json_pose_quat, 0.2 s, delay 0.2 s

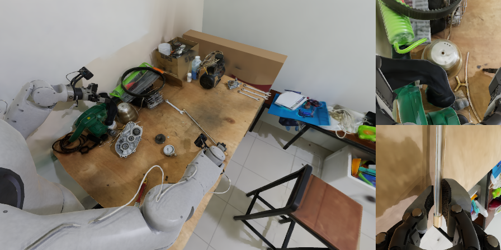R 631 -400 21, 70 6 -71, 70 -23 67, 9. L 460 234 222, 81 -15 -56, -17 -99 1, 121. Camera 190 -482 770, 50 34 -79, 56 -83 0
{"right": {"position": [0.631, -0.400, 0.021], "rotation": [0.214, 0.718, 0.583, 0.315], "gripper": 0.009}, "left": {"position": [0.460, 0.234, 0.222], "rotation": [0.045, 0.882, -0.071, 0.465], "gripper": 0.121}}

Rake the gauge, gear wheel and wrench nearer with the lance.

{"right": {"position": [0.629, -0.400, 0.018], "rotation": [0.213, 0.717, 0.586, 0.311], "gripper": 0.000}}
